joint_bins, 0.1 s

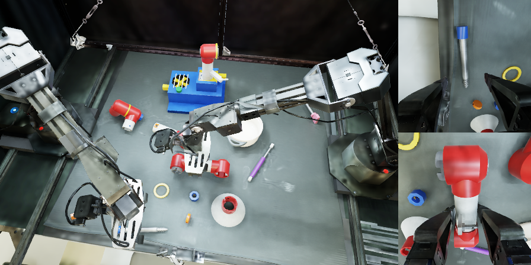R joints 8 31 -7 0 65 8, -71 2 40, 0 0 -100, 100 0 0, 34. L joints -38 22 3 -2 67 133, -270 127 68, 0 4 -100, 99 15 1, 59. Camera -426 -59 777, 53 9 -84, 15 -99 -2

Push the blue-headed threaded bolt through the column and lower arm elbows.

128 129 129 128 126 128 0 128 128 128 128 128 128 240
